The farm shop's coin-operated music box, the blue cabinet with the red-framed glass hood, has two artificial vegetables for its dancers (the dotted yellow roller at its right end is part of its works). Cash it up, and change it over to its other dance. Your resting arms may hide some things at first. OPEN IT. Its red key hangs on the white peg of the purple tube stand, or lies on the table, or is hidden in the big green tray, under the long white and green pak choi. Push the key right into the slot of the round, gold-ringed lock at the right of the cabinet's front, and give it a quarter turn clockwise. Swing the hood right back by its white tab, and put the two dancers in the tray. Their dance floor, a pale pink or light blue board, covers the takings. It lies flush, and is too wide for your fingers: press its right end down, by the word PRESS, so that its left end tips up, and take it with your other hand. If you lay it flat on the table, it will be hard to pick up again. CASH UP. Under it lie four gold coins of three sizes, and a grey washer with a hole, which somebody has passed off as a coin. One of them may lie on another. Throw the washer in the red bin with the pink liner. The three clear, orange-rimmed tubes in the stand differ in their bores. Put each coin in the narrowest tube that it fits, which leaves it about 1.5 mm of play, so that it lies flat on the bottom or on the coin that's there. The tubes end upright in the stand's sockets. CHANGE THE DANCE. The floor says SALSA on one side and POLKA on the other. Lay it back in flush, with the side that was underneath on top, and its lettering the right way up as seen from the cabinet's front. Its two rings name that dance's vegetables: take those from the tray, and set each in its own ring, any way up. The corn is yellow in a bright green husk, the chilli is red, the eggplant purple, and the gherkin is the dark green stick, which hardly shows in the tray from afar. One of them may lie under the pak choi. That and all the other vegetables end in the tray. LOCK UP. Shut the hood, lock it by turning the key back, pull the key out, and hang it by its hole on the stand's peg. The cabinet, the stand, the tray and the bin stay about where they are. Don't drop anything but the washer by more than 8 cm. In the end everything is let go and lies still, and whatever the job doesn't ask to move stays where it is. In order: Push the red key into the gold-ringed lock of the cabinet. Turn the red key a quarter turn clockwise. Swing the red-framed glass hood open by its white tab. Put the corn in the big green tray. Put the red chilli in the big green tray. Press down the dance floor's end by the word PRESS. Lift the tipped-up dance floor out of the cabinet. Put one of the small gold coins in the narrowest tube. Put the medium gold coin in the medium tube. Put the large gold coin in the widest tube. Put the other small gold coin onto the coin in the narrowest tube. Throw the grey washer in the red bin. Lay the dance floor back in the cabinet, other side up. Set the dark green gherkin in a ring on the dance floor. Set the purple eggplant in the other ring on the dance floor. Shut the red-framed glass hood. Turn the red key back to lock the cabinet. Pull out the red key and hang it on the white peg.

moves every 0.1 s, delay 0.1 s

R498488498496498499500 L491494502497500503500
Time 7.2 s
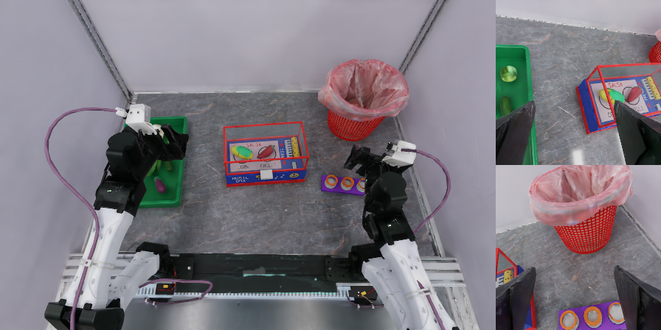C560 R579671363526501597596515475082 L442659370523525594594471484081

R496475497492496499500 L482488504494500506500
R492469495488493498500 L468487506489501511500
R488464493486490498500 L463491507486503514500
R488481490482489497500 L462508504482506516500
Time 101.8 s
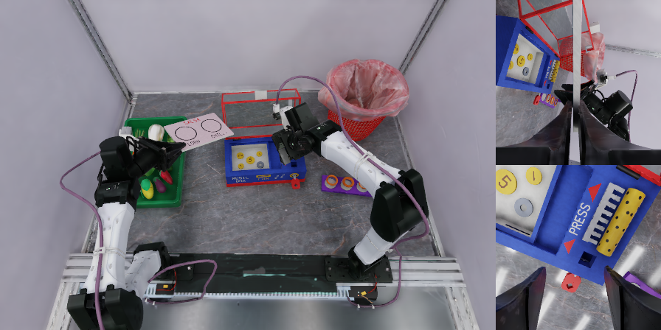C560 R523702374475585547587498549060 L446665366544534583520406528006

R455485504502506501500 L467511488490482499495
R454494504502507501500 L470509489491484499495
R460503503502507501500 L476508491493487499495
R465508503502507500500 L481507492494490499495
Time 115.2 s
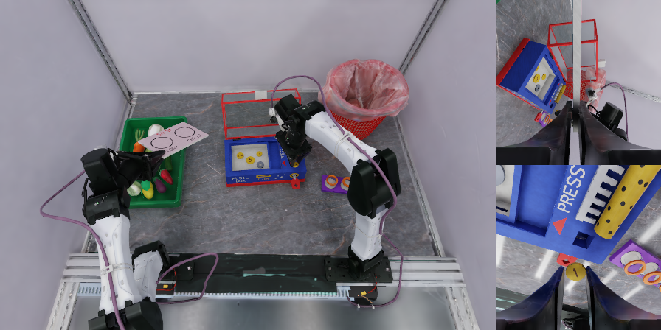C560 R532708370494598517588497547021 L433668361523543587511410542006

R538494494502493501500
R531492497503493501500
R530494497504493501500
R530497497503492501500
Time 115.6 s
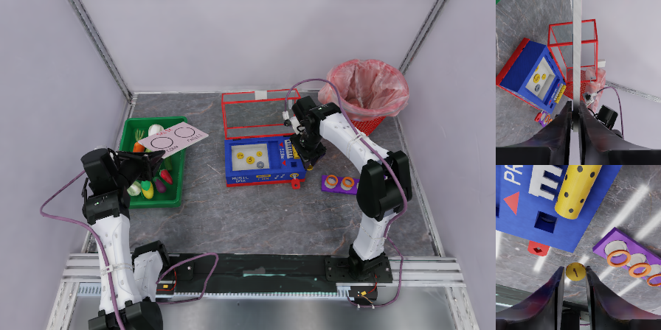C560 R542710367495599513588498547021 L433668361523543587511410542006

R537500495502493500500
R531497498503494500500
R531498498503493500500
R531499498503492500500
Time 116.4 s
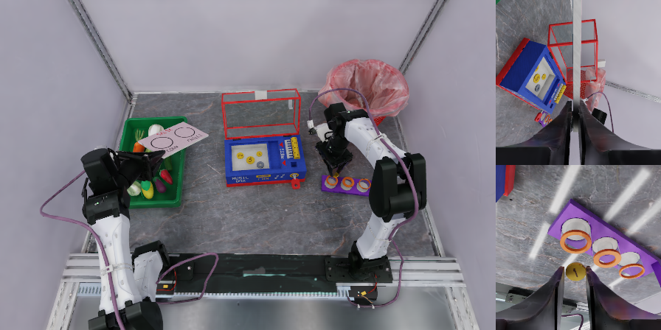C560 R566717363498600504587500550021 L433668361523543587511410542006

R529498498503493499500
R528497498503493499500
R520496500504493499500
R513500500504493499500
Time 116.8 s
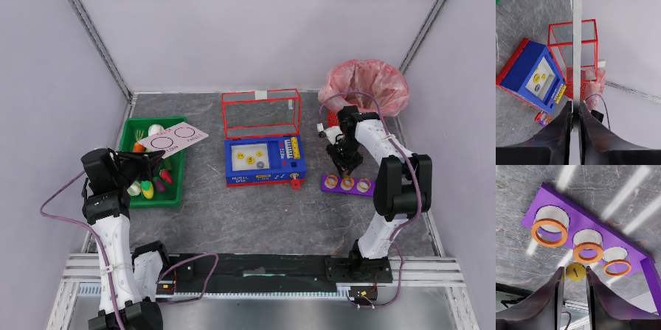C560 R574719362498600502586501551021 L433668361523543587511410542006

R507502501504494499500
R504503502505495499500
R504503503505496499500
R504503503505496499500
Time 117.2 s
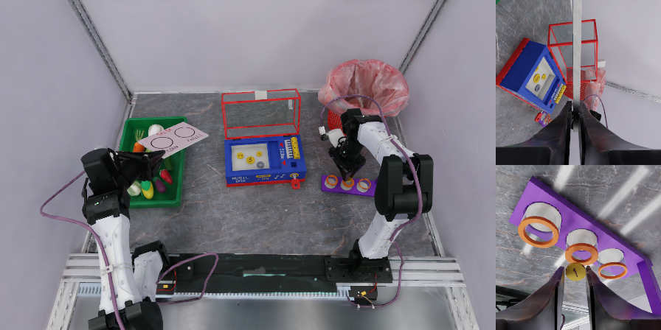C560 R576722361498600502585501553021 L433668361523543587511410542006

R504502504504496499500
R504503504504496499500
R504502503504497499500
R503502502503497499500
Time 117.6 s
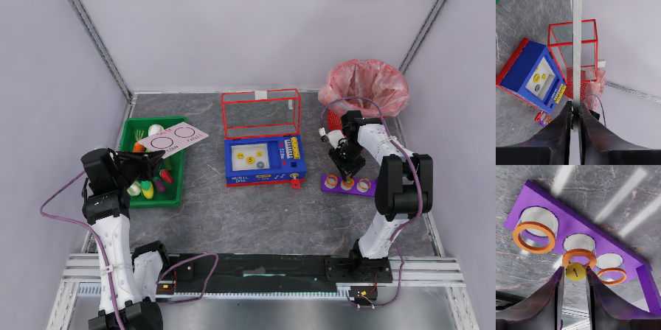C560 R577723361498600503585500553021 L433668361523543587511410542006

R503500502503497499500
R502498503503497499500
R502497502503497499500
R502497501502497499500
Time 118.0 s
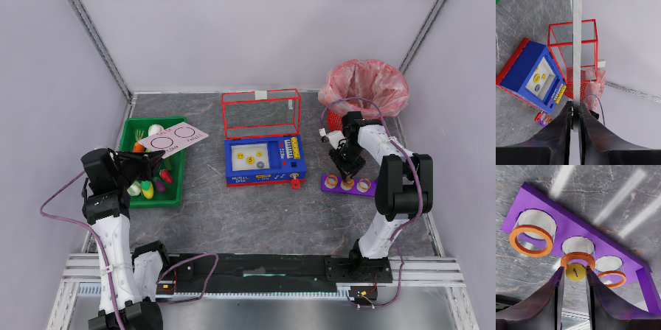C560 R577724362498600504585500553021 L433668361523543587511410542006

R502497501502497499500
R501496501502498499500
R501496501
R500496501
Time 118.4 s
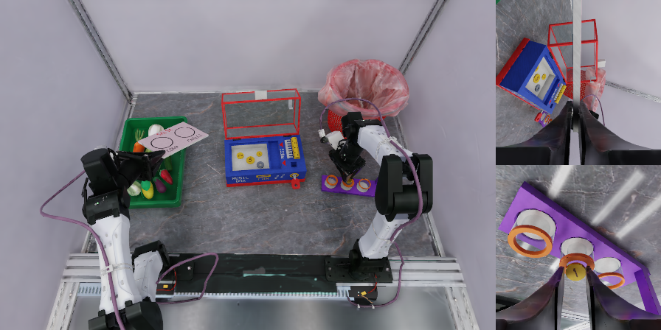C560 R577724361498600504583499555021 L433668361523543587511410542006

R500496501
R500497500
hold
hold
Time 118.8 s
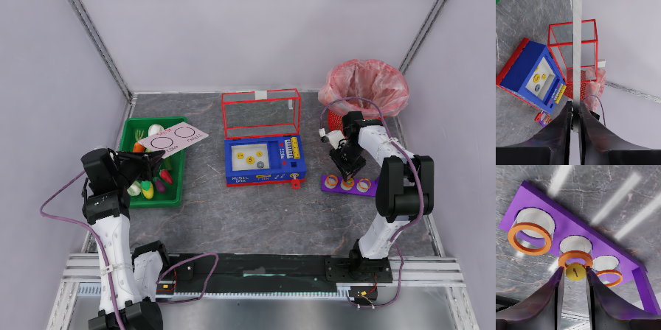C560 R577723362499600506583498555021 L433668361523543587511410542006

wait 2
R499503499499500500500
R499505499498499499500
R500507499497499499500
R500509499496500499500
R500508499496500499500
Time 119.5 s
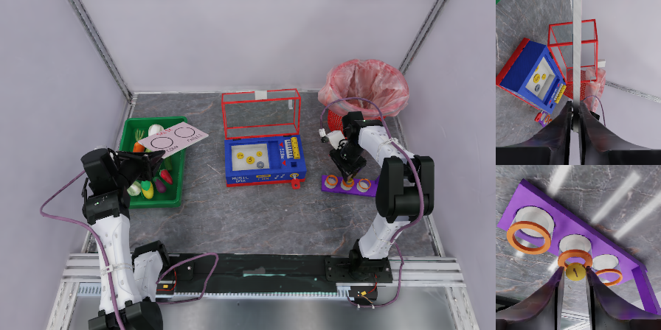C560 R578723362499600505583498555021 L433668361523543587511410542006

R500508499497500499500
R499508499497500499500
R499508499497500500500
R499508499497500500500
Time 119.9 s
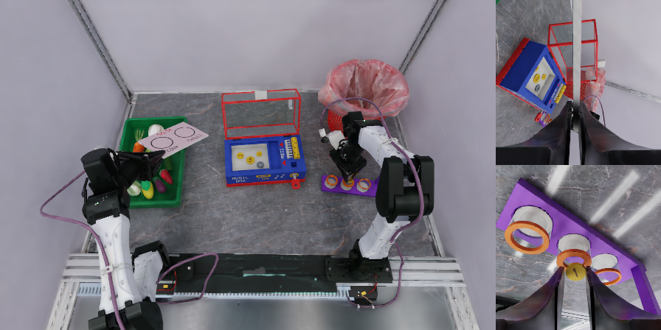C560 R578723362500600505583497555021 L433668361523543587511410542006

R499508499497500500500
R499508499497500500500
R499506499
R499502500
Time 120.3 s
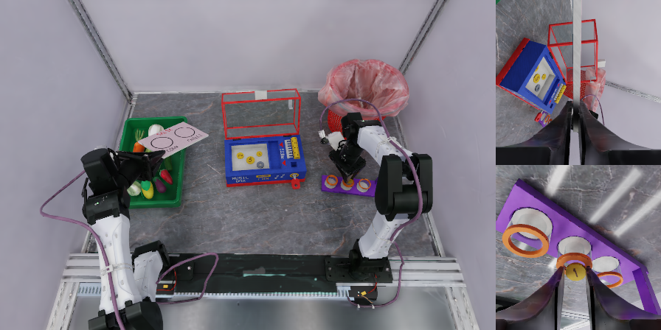C560 R578725361500600502583499555021 L433668361523543587511410542006

hold
hold
hold
hold
R498499500
R498499500
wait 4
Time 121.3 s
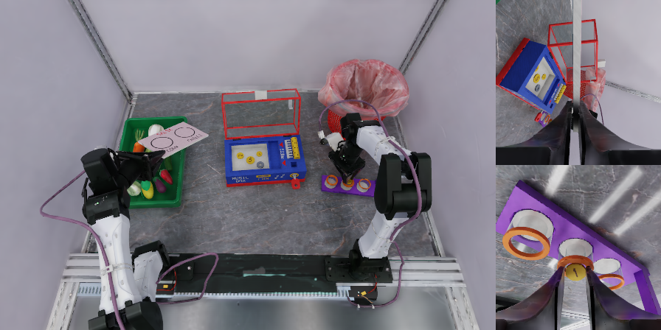C560 R578726361500600502583499556021 L433668361523543587511410542006

hold
R500499501500500500514
R500499501500500500509
R500499501500500500507
hold
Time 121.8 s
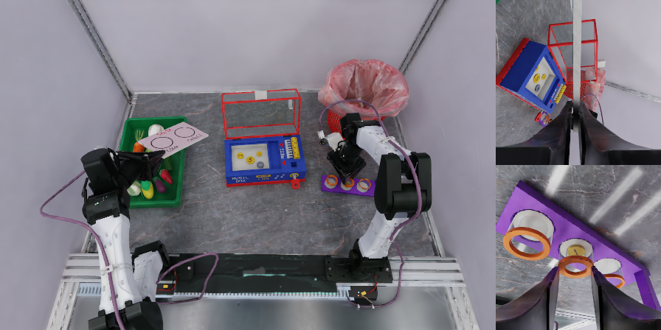C560 R578726361500600502583499556030 L433668361523543587511410542006

R499480502
R498461502
R484458506503500502500
R471463508505501503500
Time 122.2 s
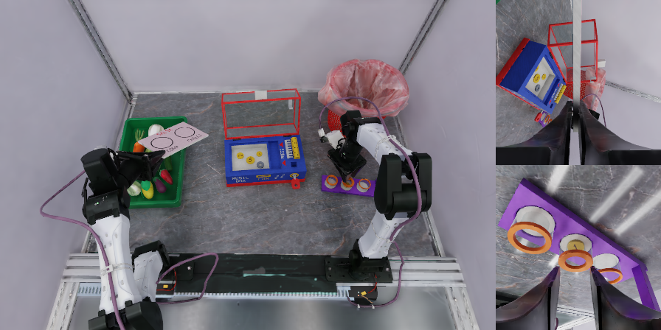C560 R577720364500600504583498556030 L433668361523543587511410542006

R464475503505501503500
R460478504505502504500
R460477508507503505500
R458474512508503506500
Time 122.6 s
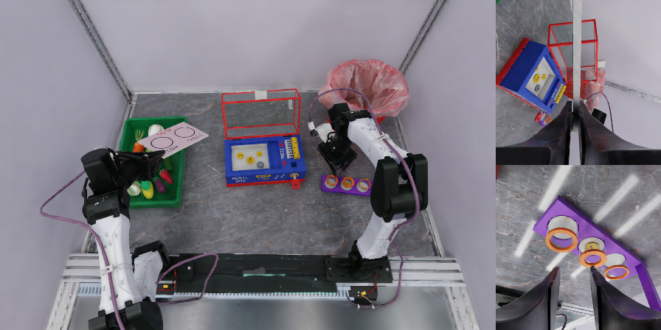C560 R567716365499600506582497557030 L433668361523543587511410542006

R468478510507503506500
R467480509506503506500
R465481509506504506500
R458479512507503506500
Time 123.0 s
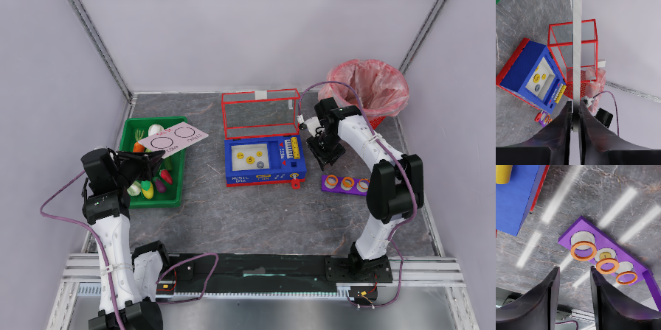C560 R555711368496599513583496556030 L433668361523543587511410542006

R465483510506502506500
R466488511505503505500
R465492512504503505500
R458490516506503506500
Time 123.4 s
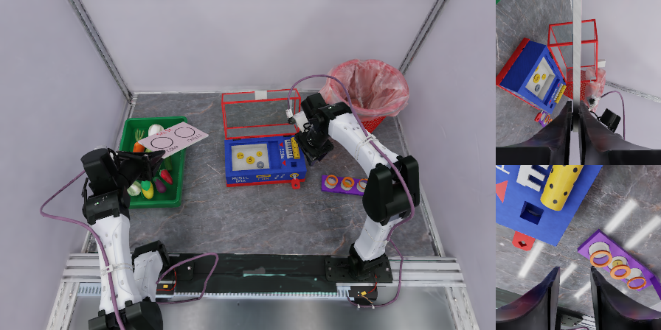C560 R544707370492598519584497555030 L433668361523543587511410542006

R464491514505502505500
R465490515506503505506
R464491517507504505506
R457491519508503506505
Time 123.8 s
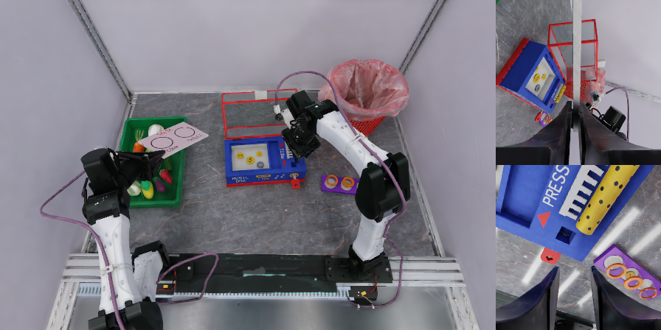C560 R533705373488597522584498554035 L433668361523543587511410542006

R464493516507502505500
R464493518508502505500
R464493521509504505500
R457492523510503505500
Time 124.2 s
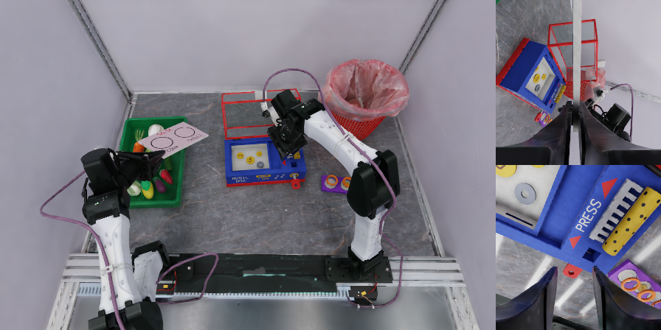C560 R522704375485595526584499554036 L433668361523543587511410542006

R464493520509502505500
R463493519509503505500
R464492521509504505500
R456490524510504506500
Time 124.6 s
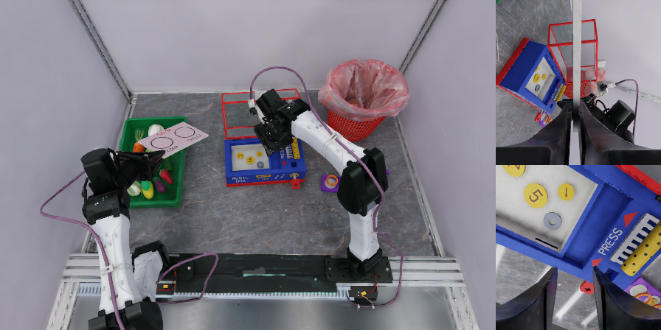C560 R510703379482593532585498553036 L433668361523543587511410542006

R463492520509502505500
R464494519509502505500
R464494520509503505500
R458493523510504506500
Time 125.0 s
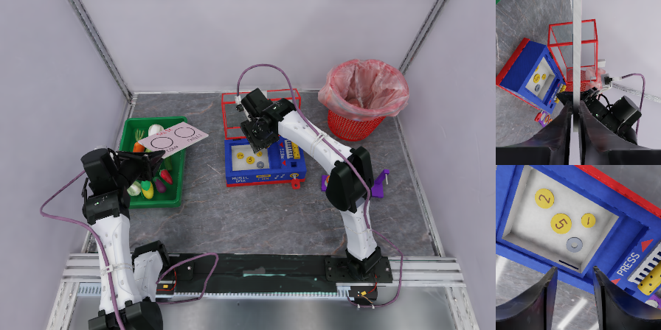C560 R500703381479591536584499554036 L433668361523543587511410542006

R458506522510503506500
R465517518508503505500
R473522517507503504500
R479522517507503503500
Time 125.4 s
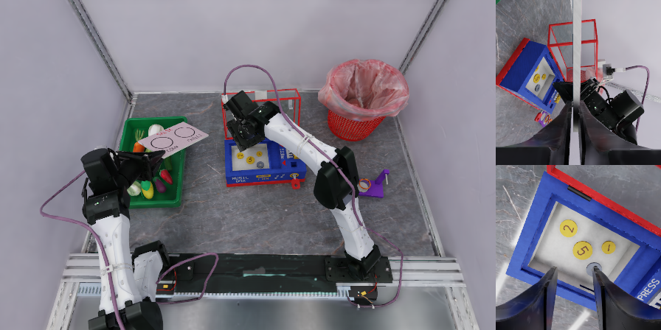C560 R488705385475588541585499553036 L433668361523543587511410542006

R486517515506502502500
R492517511505502502500
R495518509504502501500
R497519508503502501500
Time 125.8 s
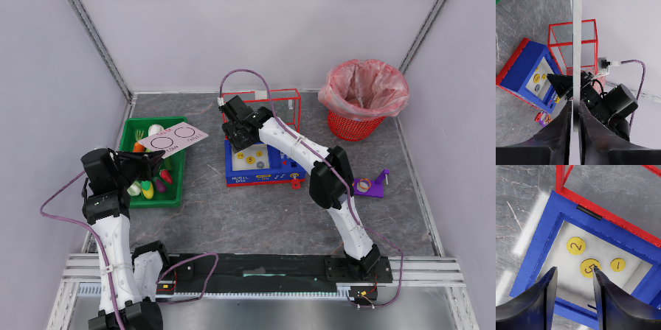C560 R484710387475586544585499552036 L433668361523543587511410542006

R497514508503501501500
R496512508503501502500
R497513507503501501500
R497515506
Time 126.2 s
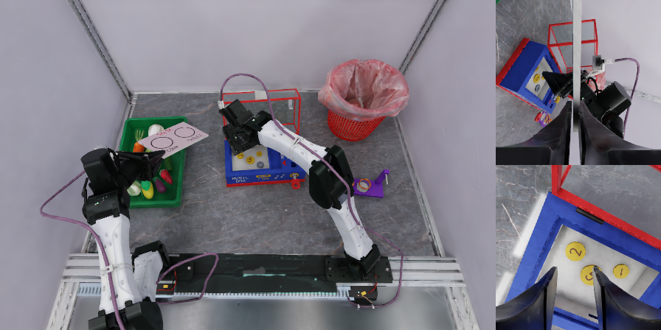C560 R484714388474586545586499551036 L433668361523543587511410542006

R498515506
R498512506
R498510506
R498507506
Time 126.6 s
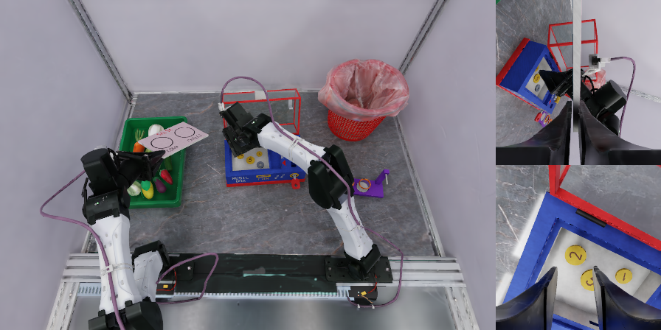C560 R484716388474585545586499551036 L433668361523543587511410542006

R498507506
R499507505
R499507505
R500507504
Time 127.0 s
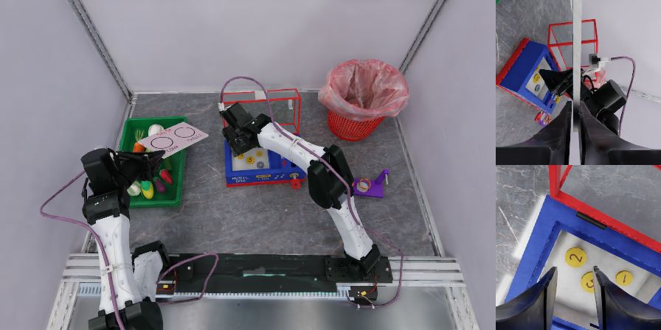C560 R483716388474585546586499551036 L433668361523543587511410542006

R500505503
R500503501
hold
hold
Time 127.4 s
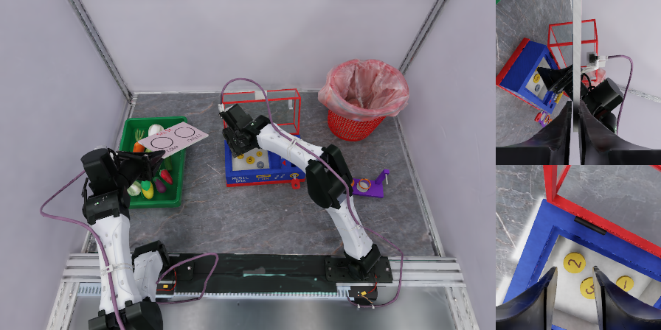C560 R483718389475584547586498551036 L433668361523543587511410542006

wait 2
R500503499
R500506499499500500500
R500506499
R499506500499500500500
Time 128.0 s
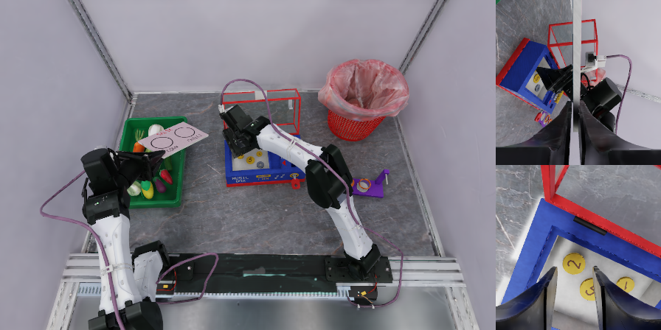C560 R484719389475585547586498550036 L433668361523543587511410542006

R498508500498500500500
R498510499
R498511499498500499500
R498509499
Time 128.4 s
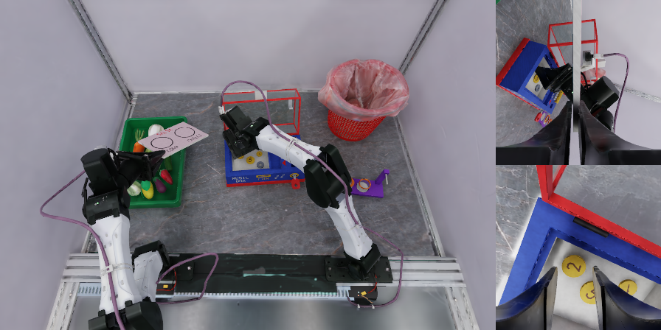C560 R484722389476586546586497550036 L433668361523543587511410542006

R497507499498499500500
R497505500
R498503500
R498502500
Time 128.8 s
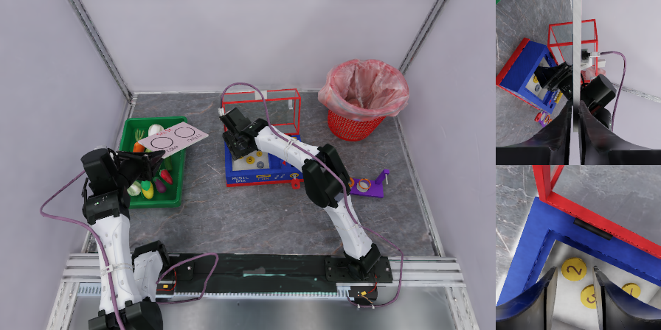C560 R483723389476586545586497550036 L433668361523543587511410542006

R498502500
R498502500
R498502500
R498502500
R498502500
R498502500
R499502500
R499502500
R500502499
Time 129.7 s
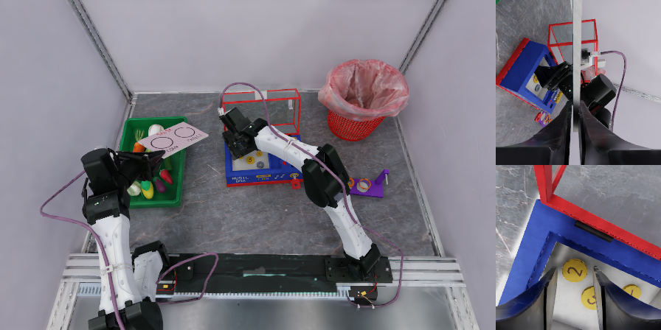C560 R483723389476586545586497550036 L433668361523543587511410542006

R500502499
R501502499
R501502499
R501503499
R501505498
R501505499
R501504499
R501504498
R501504498
R501504499499500499484
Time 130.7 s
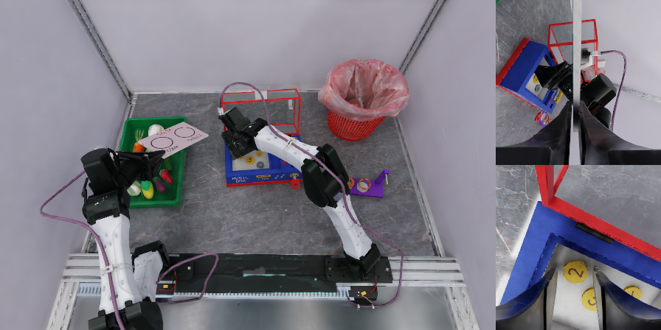C560 R483723389476586545586498551036 L433668361523543587511410542006

R501504499499500499484
R501504498499500500488
R501504498499500500494
R501504498499500500494
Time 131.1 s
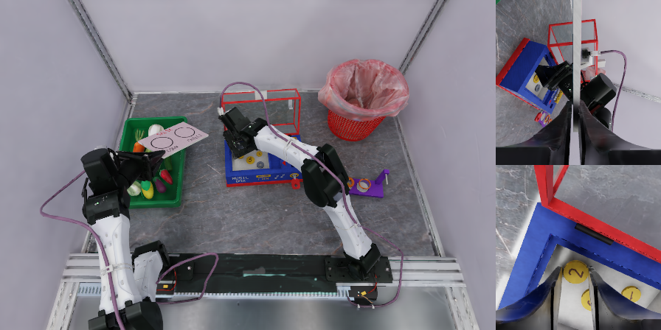C560 R483723390476586546586497551026 L433668361523543587511410542006

R501504498499500500494
R501484497499500500504
R502464497
R502446497
R503430499
R517435496501502500500
R533450490498503498500
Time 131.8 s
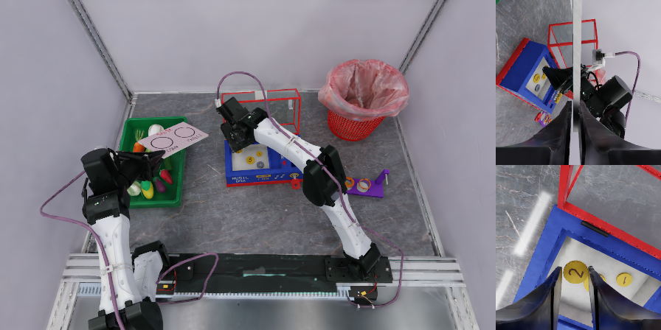C560 R481711390474586544586499552026 L433668361523543587511410542006

R538471486495503495500
R546470485496504496500
R551465487499505498500
R555463485500504500500
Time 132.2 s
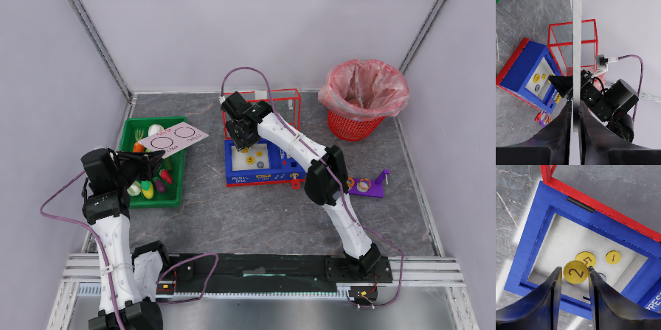C560 R491710385481591536587499550026 L433668361523543587511410542006

R541462491502503502500
R539467492503502502500
R539475491502502501500
R548482486500502499500
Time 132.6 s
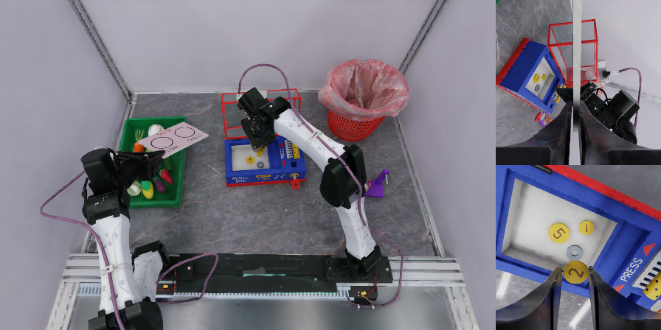C560 R503706382484593533589499546026 L433668361523543587511410542006

R537478492
R537477494503501501500
R539479492503501500500
R547484487501501499500
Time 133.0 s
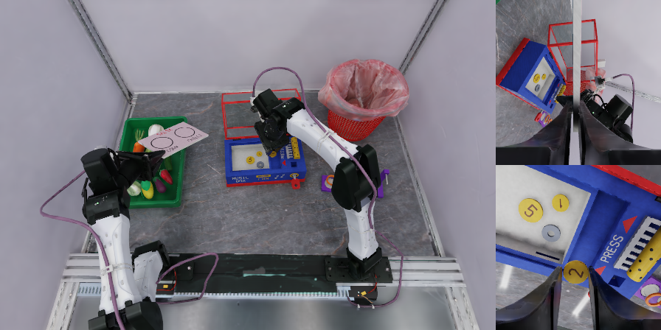C560 R513707379487595529590500543026 L433668361523543587511410542006

R538483492
R537484492503501500500
R537487490503500500500
R545492485501500499500
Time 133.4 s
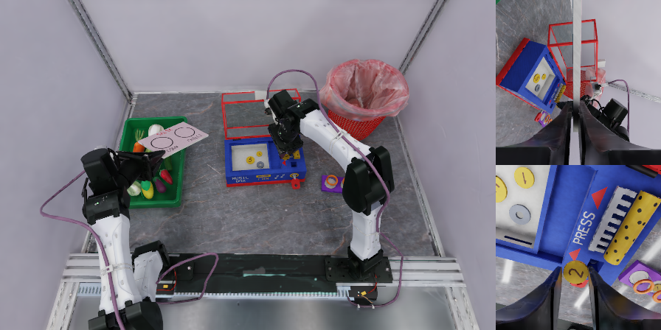C560 R524708376489596525591500541026 L433668361523543587511410542006

R536488491
R536488494504501500500
R535491492503500500500
R543497487501500499500
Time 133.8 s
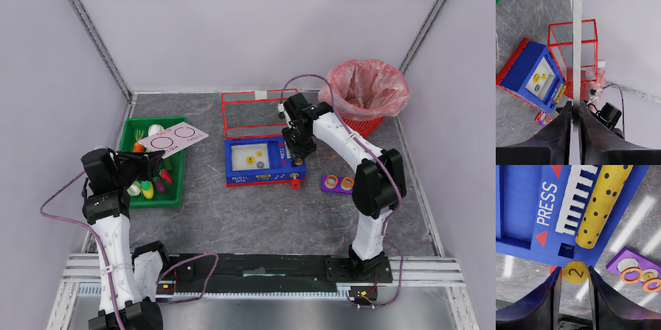C560 R535710373492597521592500539026 L433668361523543587511410542006

R535494491
R535494492503500499500
R535496491503500500500
R542499488502500499500
